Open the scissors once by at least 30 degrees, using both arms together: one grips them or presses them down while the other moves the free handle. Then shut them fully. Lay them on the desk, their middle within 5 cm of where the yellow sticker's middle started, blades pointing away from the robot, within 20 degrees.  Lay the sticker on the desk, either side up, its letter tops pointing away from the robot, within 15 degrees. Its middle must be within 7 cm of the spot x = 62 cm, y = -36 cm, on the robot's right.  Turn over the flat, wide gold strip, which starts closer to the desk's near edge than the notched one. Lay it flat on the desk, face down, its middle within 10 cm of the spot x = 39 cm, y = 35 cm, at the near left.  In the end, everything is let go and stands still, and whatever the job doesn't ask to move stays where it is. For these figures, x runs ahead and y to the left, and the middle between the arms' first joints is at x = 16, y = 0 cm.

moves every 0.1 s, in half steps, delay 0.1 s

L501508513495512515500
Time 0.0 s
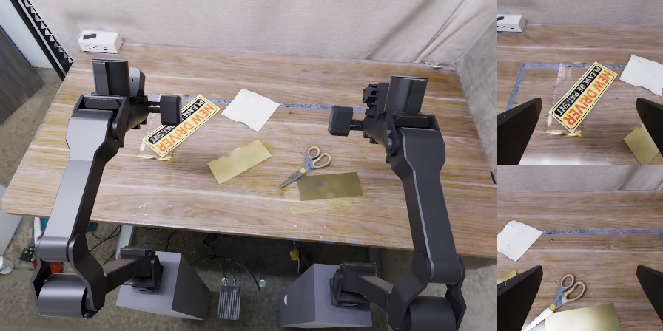C561 R570642365503565576600501496087 L445642371502564577600500498087

L502514527488522528500
L501528546481542548500
L502538559474554559500
L502550563472564563500
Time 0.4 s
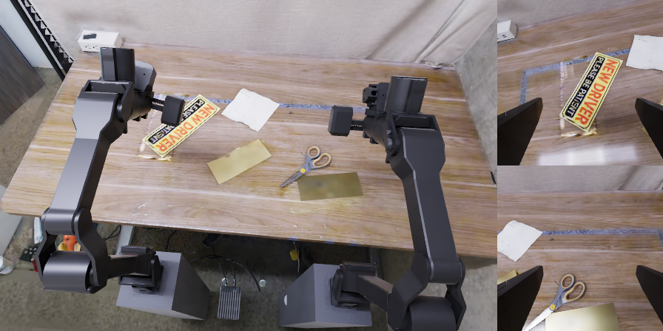C561 R570642365503565576600501496086 L446647377502572569595521476086

L503554561471568558500
L501562557471570554500
L503566556470574552500
L502574552471576547500
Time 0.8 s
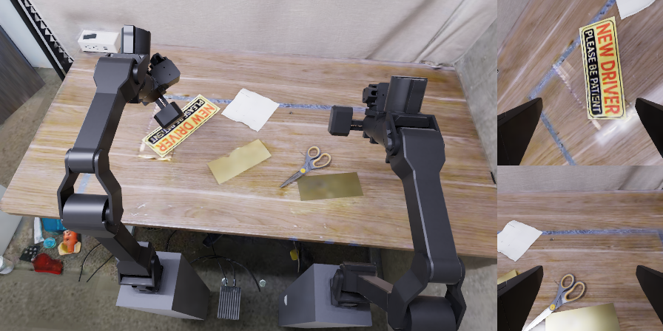C561 R570642365503565576600501496086 L446659388502586551558541429086

L500576548471578542500
L500584544471580538500
L499590538469582534500
L499594531468584528500
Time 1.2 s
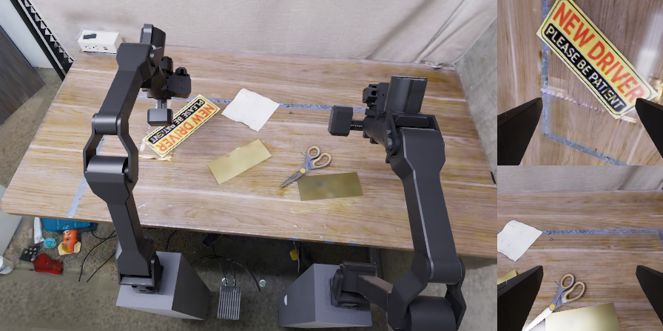C561 R570642365503566576600501496086 L446674396501595532507532406086

L497596527468584525500
L499588519473574518500
L499576514476564511500
L502554508482546506500
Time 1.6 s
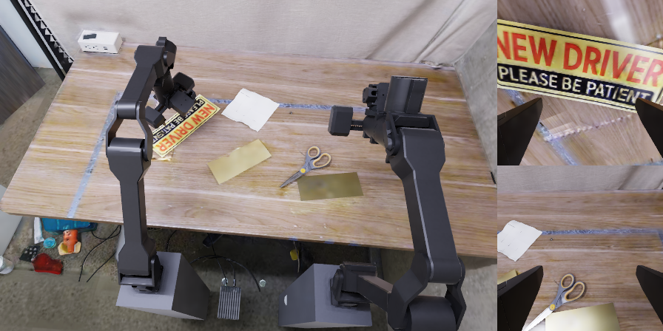C561 R570642365503566576600501496086 L444695400499600509445506416086

L500540504489536504500
L500520500494518501500
L501506502
L499496503
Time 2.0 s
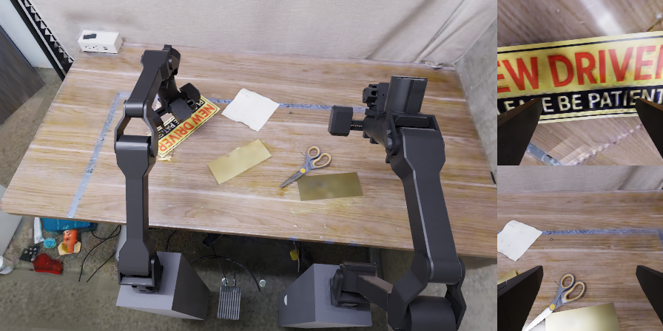C561 R570642365503566576600501496086 L444702401498600501429499429086

hold
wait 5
L500504500
L500506500
L499510498
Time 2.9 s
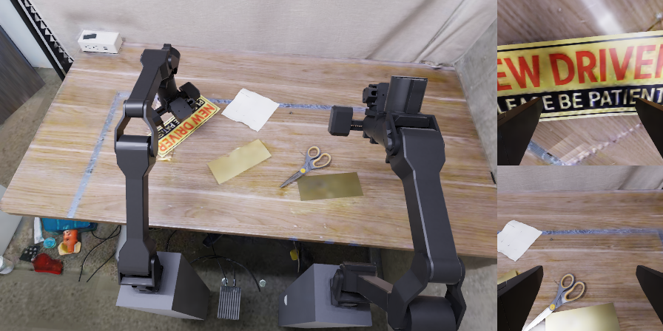C561 R570642365503566575600501496086 L444702401498600501429499429086

L499510498
L497510499499500498500
L498508501
L500506500
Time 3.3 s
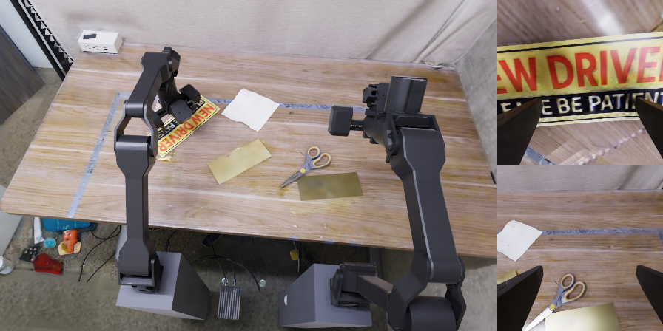C561 R570642365503566575600501496086 L444704401499600501430499429086

L499508498499500498500
L497510499
L497510499
L497510499498498501500
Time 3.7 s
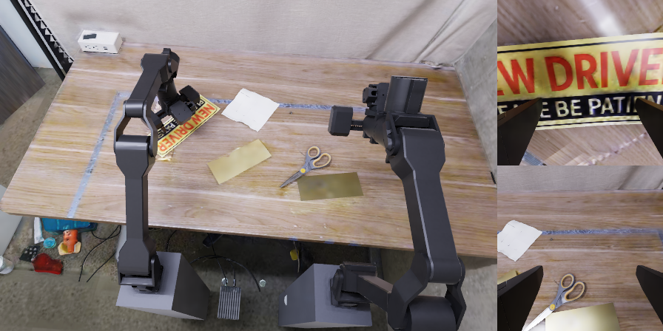C561 R570642365503566575600501496086 L444706401500600500430500429086

L500510500
L500510500497500499500
L497506499
L497508499
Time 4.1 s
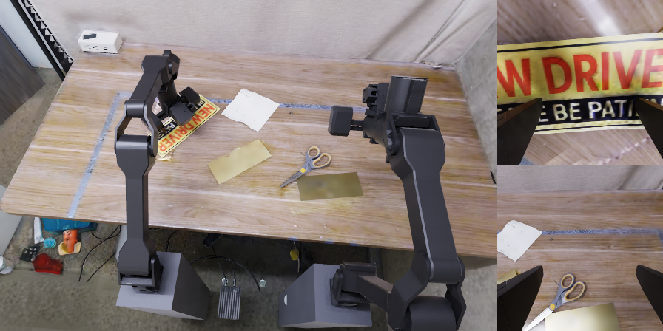C561 R570642365503566575600501496086 L444707401500600499430499428086

L499508498
L500510500
L500510500
L498508501
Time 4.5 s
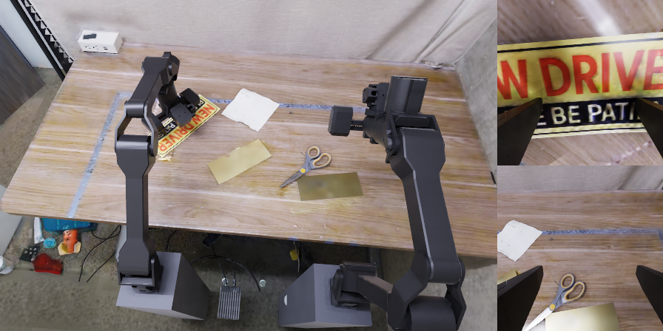C561 R570642365503566575600501496086 L444709400500600498430499428086

L500510500
L499510498
L498510501
L498510501
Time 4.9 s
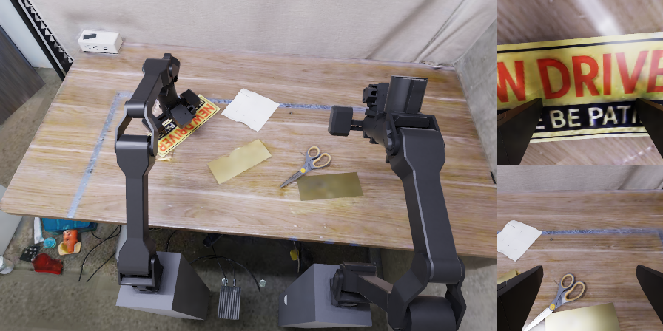C561 R570642365503566575600501496086 L444710401500600499430499428086

L500500500
L500500500500500500500
hold
hold
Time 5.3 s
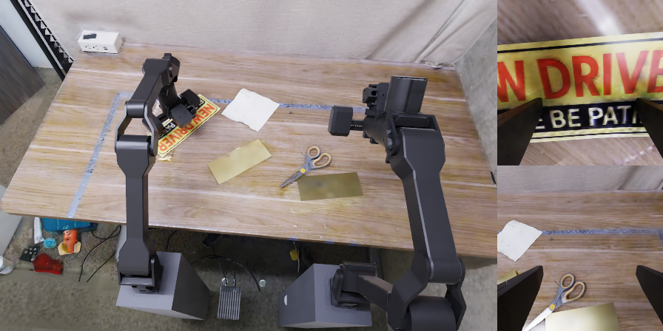C561 R570642365503566575600501496086 L444710401500600499430500428086

hold
hold
L496502493500496500500
L493502488500492500500
L487502482499488498500
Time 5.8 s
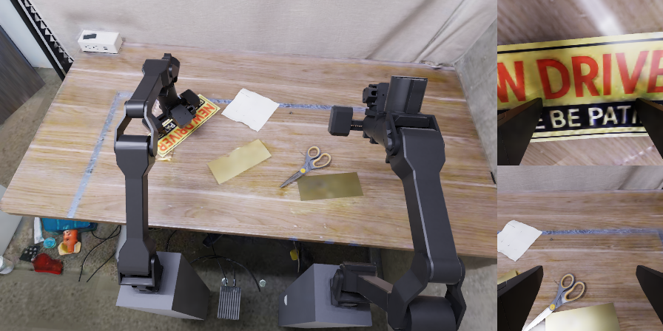C561 R570642365503566575600501496086 L444710400500600500431500427086

L483504475497484499500
L486502480498488501500
L490502478498488501500
L486502476499486498500
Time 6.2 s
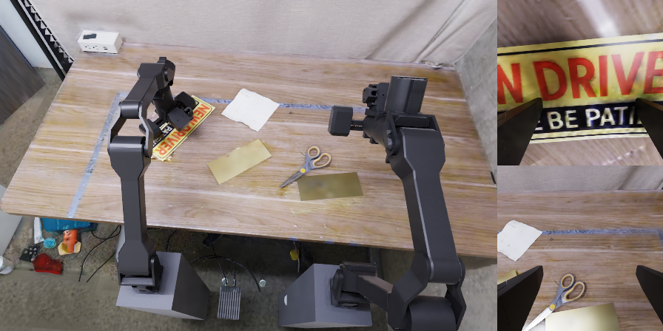C561 R570642365503566575600501496086 L441710396501600499438500422086

L484502472499482498500
L487502477499486498500
L490504475498486501500
L489502474500484500500
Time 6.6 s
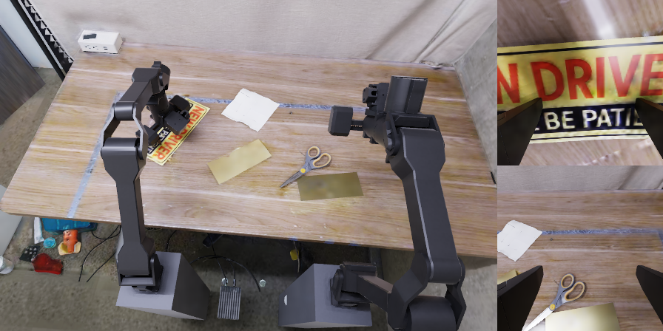C561 R570642365503566575600501496086 L439710392501600499446500416086

L489502469500484500500
L490502475499486498500
L490504475499486498500
L493504472499484498500
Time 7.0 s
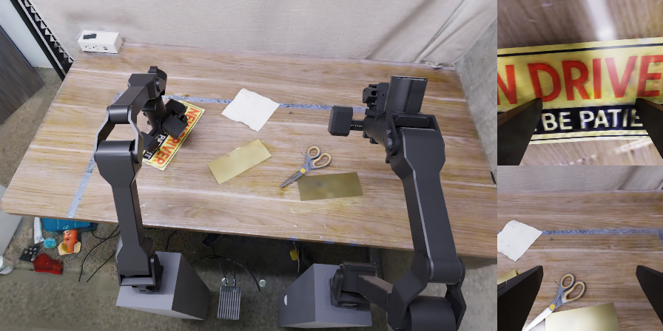C561 R570642365503566575600501496086 L437710387501600500454500411086

L492502470500482500500
L492502474498486501500
L495502475498488501500
L495502471500484500500
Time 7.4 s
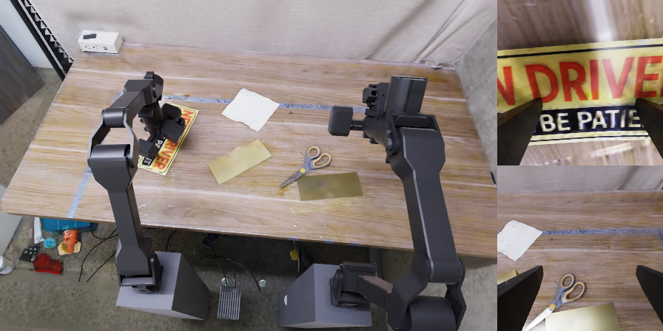C561 R570642365503566575600501496086 L436710382501600500465500406086

L494502466499484498500
L497502474499486498500
L498502476500486500500
L497504471500484500500
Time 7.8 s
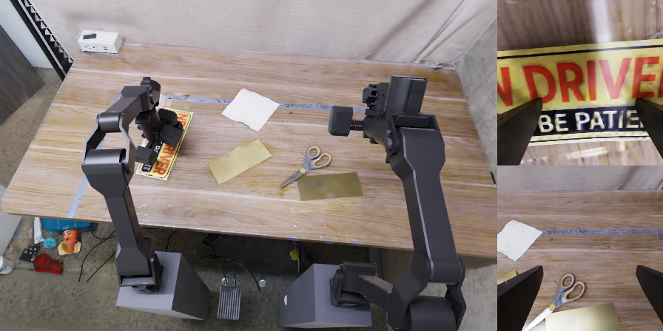C561 R570642365503566575600501496086 L435710376501600500474500403086

L498504469498482501500
L499502475497486499500
L500502472499486498500
L501502469500486500500
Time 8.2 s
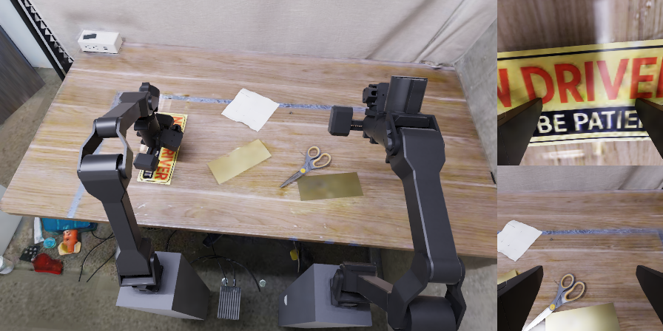C561 R570642365503566575600501496086 L435710372500600500484500401086

L502502467500484500500
L502502476500486500500
L503504473497486499500
L505502472499486498500
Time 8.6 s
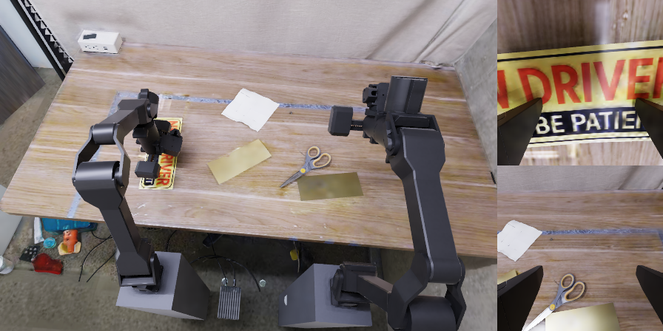C561 R570642365503566575600501496086 L436710366501600500495500400086

L504504467499484498500
L504502475499486498500
L506506474498486501500
L509504472500484500500
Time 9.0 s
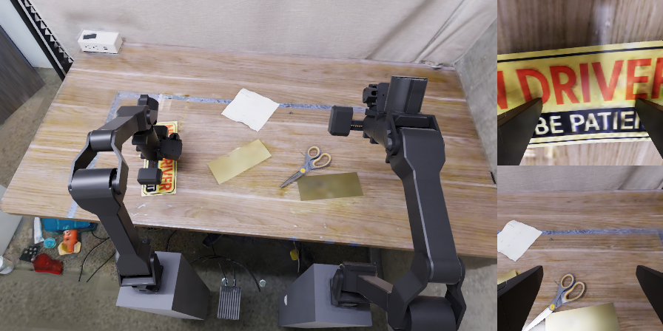C561 R570642365503566575600501496086 L436710362501600500504500400086

L510506469499484498500
L508506474497486499500
L509506472497486499500
L512504468497486499500
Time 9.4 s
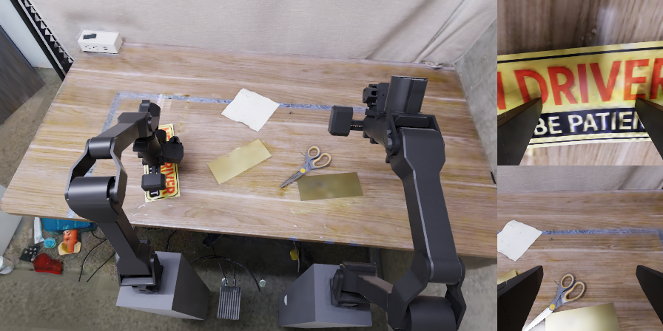C561 R570642365503566575600501496086 L438710357500600502515502401086

L512504468497484499500
L509504472497486499500
L510502473499486498500
L513502470497486499500
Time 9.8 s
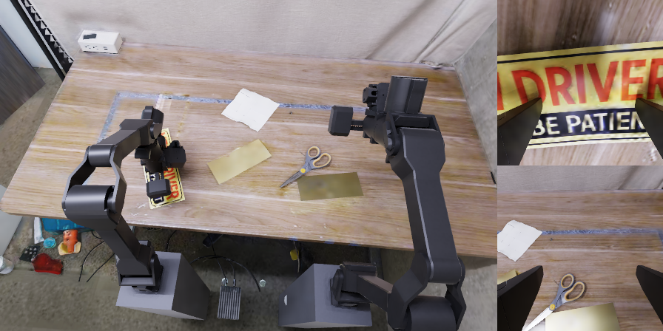C561 R570642365503566575600501496086 L440710352500600502524502403086

L515502470497484499500
L513500474499486498500
L514500476499486498500
L515500478499486498500
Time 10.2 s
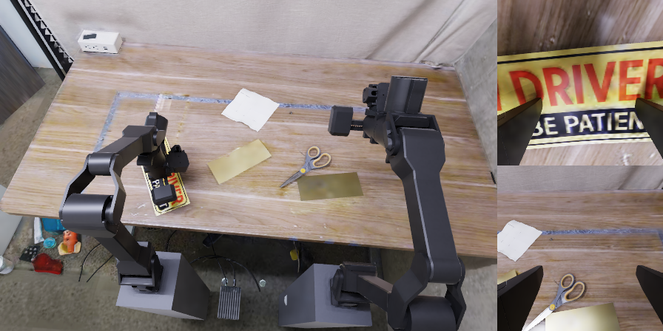C561 R570642365503566575600501496086 L443710347500600501534501406086

L515502478500488500500
L512502481500488500500
L510502485500490500500
L510502485499492498500
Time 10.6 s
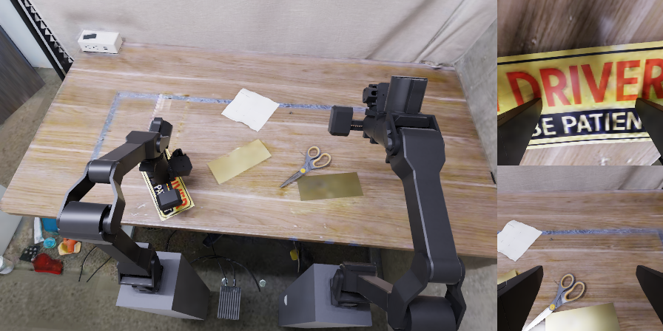C561 R570642365503566575600501496086 L446710343500600501542501409086

L510504485497492499500
L509502488498492501500
L508502486498492501500
L507500489500494500500
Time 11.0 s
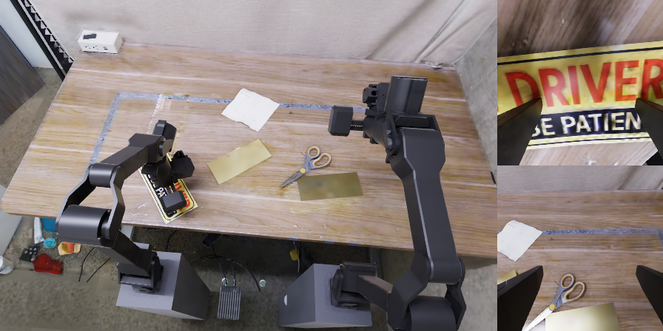C561 R570642365503566575600501496086 L447710341500600501547501412086

L507502489499494498500
L508502491
L506502490499494498500
L507502489
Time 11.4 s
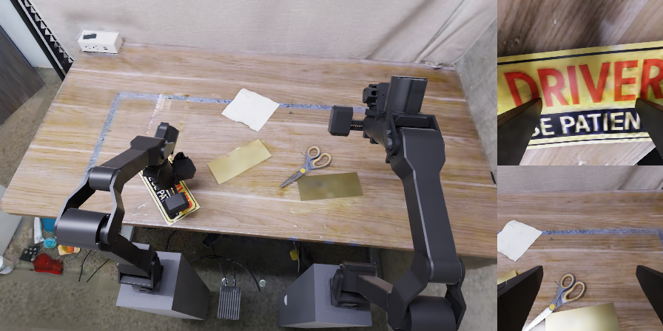C561 R570642365503566575600501496086 L449710339500600501550501414086

L504502491498496501500
L505502493500496500500
L507502492500496500500
L507500492499494498500
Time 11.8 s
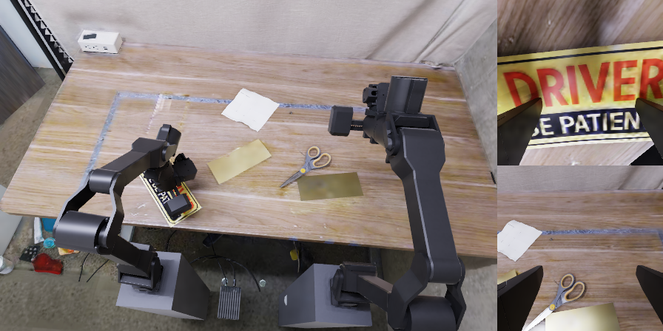C561 R570642365503566575600501496086 L450710338500600501553501415086

L507500492497494499500
L506500490
L505500493500496500500
L503500494
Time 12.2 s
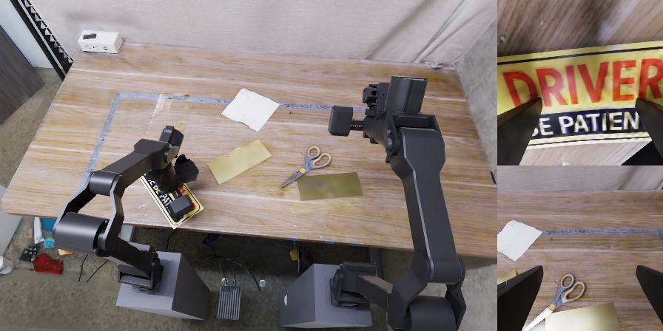C561 R570642365503566575600501496086 L451710337500600500555500417086

L501502497
hold
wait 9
L509500495500496500500
L515500489500490500500
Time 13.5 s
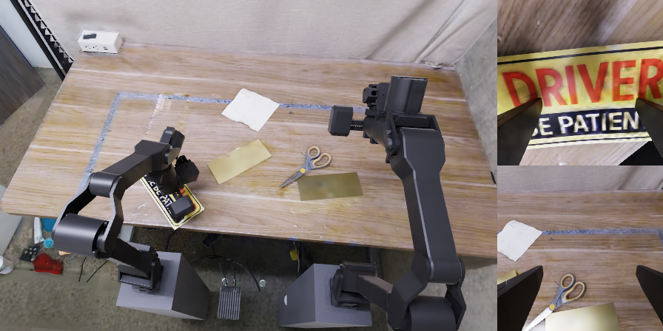C561 R570642365503566575600501496086 L452710336500600501556500417086

L522500483499488498500
L524500482499486498500
L527500482499486498500
L516502488500490500500
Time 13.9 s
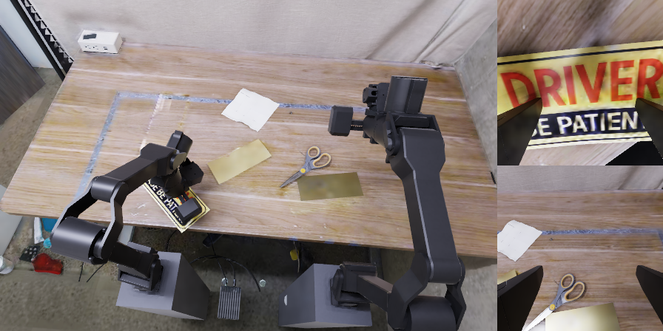C561 R570642365503566575600501496086 L455710334500600501562500422086

L517500490500490500500
L521500488500488500500
L526500485499486498500
L526500485499486498500
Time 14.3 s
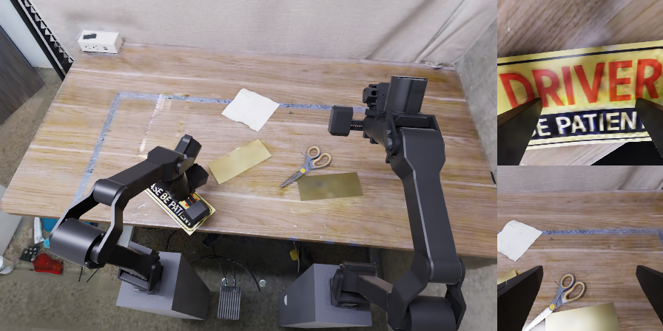C561 R570642365503566575600501496086 L460710331500600501569501428086

L525500488499488498500
L525502488499486498500
L526502489500486500500
L528500488500486500500
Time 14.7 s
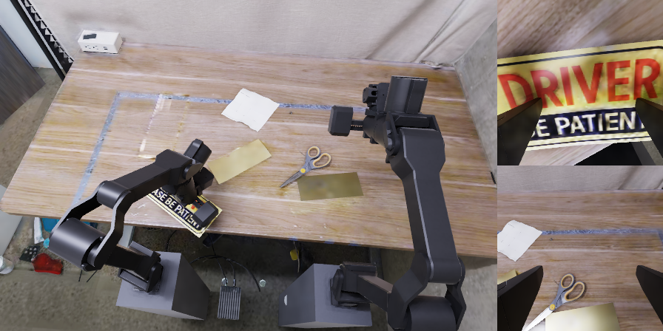C561 R570642365503566575600501496086 L464710329500600501575501434086

L529500490499486498500
L526506489499488498500
L526504492499488498500
L527504491500486500500
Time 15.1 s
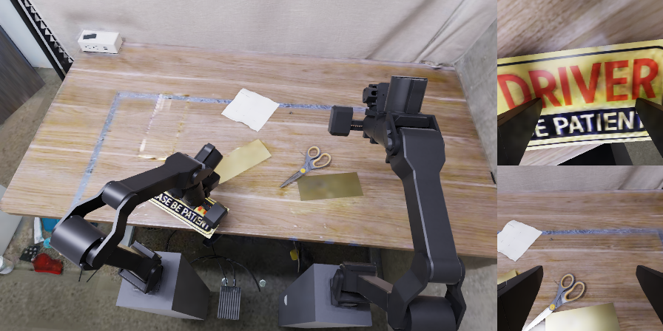C561 R570642365503566575600501496086 L470710328500600502581501442086

L531502489497486499500
L531500489497486499500
L526496492497488499500
L526498492497488499500
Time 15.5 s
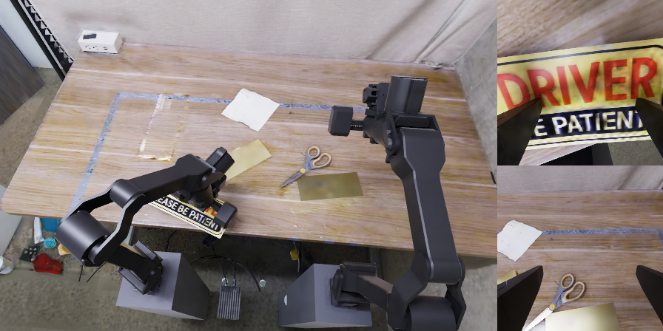C561 R570642365503566575600501496086 L476710326500600502587501450087

L529498495499486498500
L530498496502486499500
L531500498500486500500
L528500500500488500500
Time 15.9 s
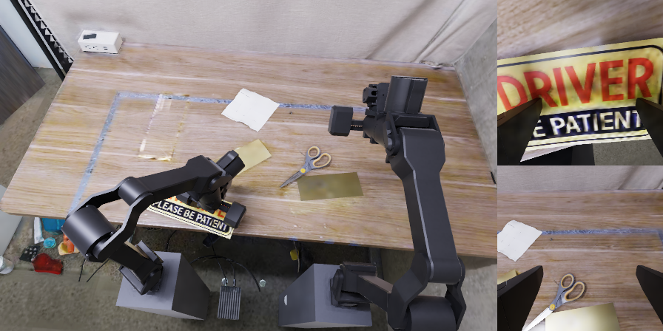C561 R570642365503566575600501496086 L481710325500600501591501458087

L529502502501488497500
L528504500499486498500
L531502501500484500500
L530500499500486500500
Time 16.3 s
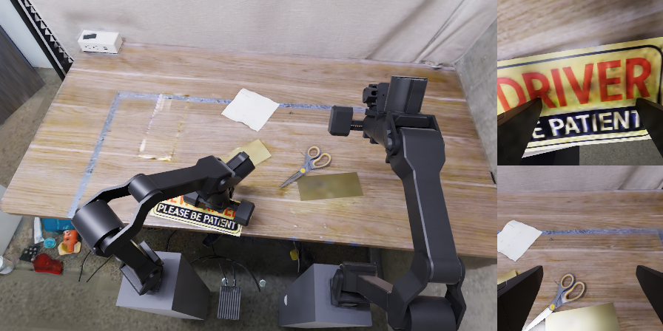C561 R570642365503566575600501496086 L486710326500600502594501467087

L525496499500488500500
L540494502501488495500
L531498501501488497500
L517500506499492498500
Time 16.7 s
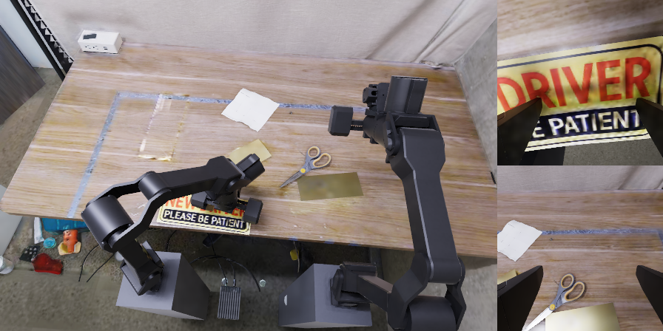C561 R570642365503566575600501496086 L491710325500600501597501474087

L517500502500492500500
L518500503500492500500
L515500503500494500500
L514500504500494500500
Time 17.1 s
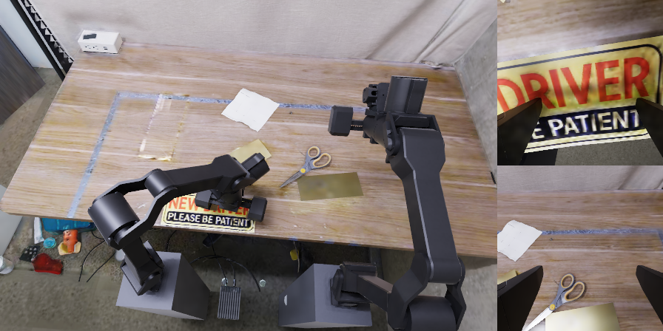C561 R570642365503566575600501496086 L494710326500600501598501479087

L513500502500494500500
L513502502
L511504503500496500500
L510504501500494500500
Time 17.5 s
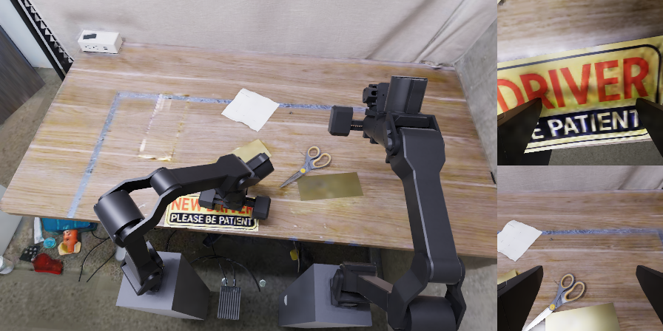C561 R570642365503566575600501496086 L496710327499600502598501482087

L507500500
L506500499
L509500499
L509500499
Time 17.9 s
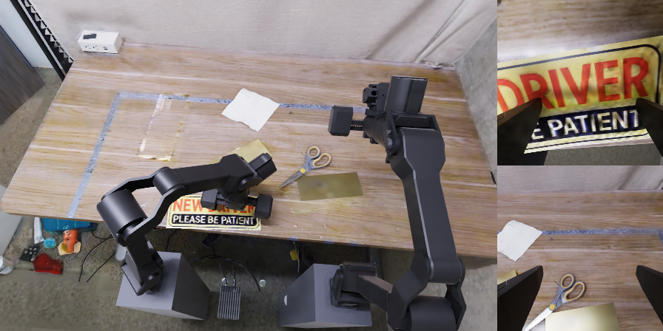C561 R570642365503566575600501496086 L497710327499600502599501485087

L510498501
L510498501
L511498498
L511500498500498500500
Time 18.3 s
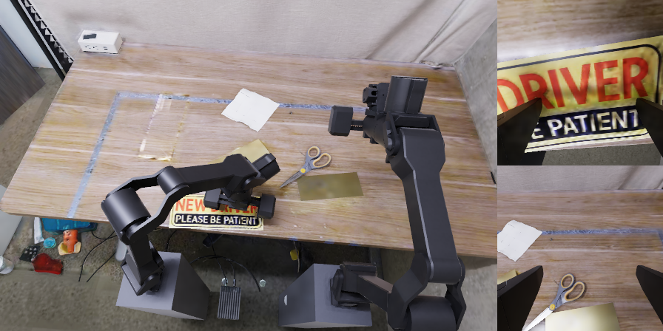C561 R570642365503566575600501496086 L499710327499600502599501485087

L510500501
L505500501
hold
hold
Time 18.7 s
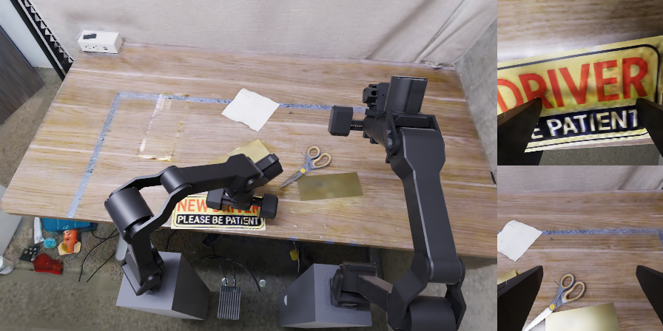C561 R570642365503566575600501496086 L501710327499600502599501486087

hold
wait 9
R501514509493510516460 L501488497
R498528517486522531460 L499478498
R499552526474542554460 L498464501
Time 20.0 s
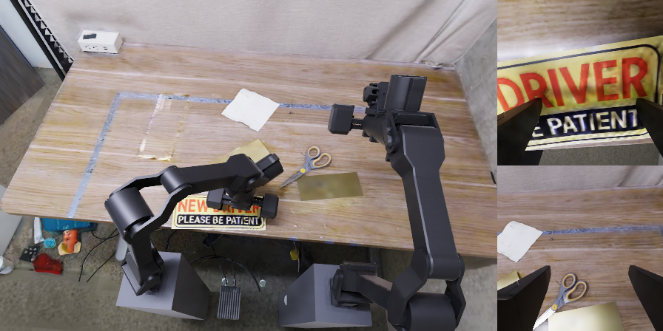C561 R570644366502568573599507491061 L501709327499600502599501485087

R499568535467554567475 L498452501
R499574535462564570500 L526452522499480491460
R499574531460566567500 L557456543500460484460
R499574526457570562500 L581470564498440476460
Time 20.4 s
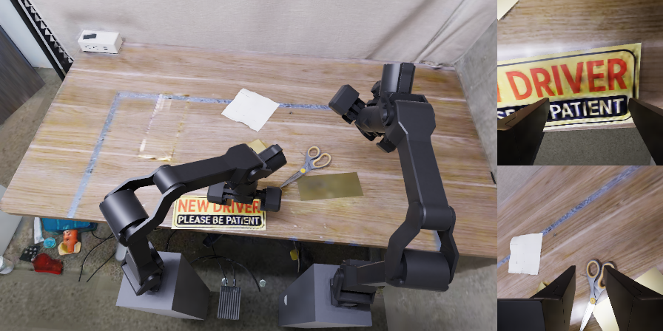C561 R570658373494582556576540450025 L505701329502600502600498494062

R501576522456572560500 L590482575496432472460
R499576519455574554500 L592488583493430472471
R500576516455576549500 L593488585490430471484
R500574512453578546500 L588488588486430469500
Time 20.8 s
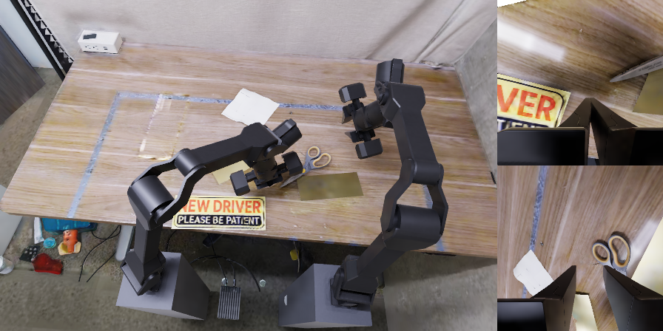C561 R571674376483592535522538410024 L522698345518598504590482540000

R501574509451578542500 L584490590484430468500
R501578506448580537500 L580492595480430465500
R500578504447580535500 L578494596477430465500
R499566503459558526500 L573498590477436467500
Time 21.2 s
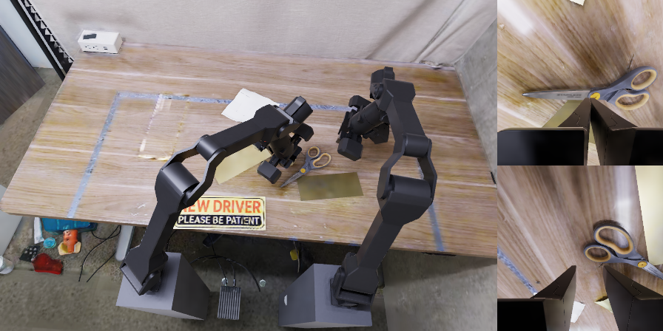C561 R571688377472594517470508405024 L537697361533594508560473575000

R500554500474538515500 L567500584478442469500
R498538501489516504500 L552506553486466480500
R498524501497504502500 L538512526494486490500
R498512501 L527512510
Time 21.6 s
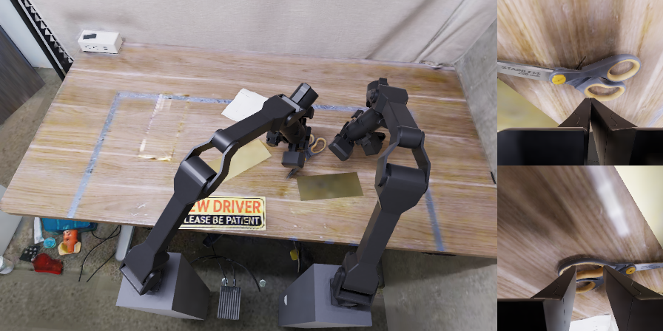C561 R571700377465593507442484420024 L550699377547587512519476595000

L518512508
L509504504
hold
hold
